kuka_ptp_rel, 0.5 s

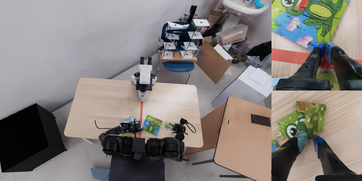R joints -3 23 12 71 28 -10 -58, 216 -322 15, 20 -10 -98, -48 -88 -1, 12. L joints -16 -23 62 60 -1 -31 -11, 194 -23 15, 9 -79 -61, -99 -12 0, 0. Camera -101 25 1319, 46 3 -89, 7 -100 1

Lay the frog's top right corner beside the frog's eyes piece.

R: PTP_REL {A1 -1.44, A2 3.48, A3 0.75, A4 2.60, A5 1.73, A6 6.56, A7 -2.41}
R: GRIP(5.8)
L: PTP_REL {A1 -0.01, A2 0.04, A3 0.02, A4 -0.09, A5 0.03, A6 0.01, A7 -0.06}
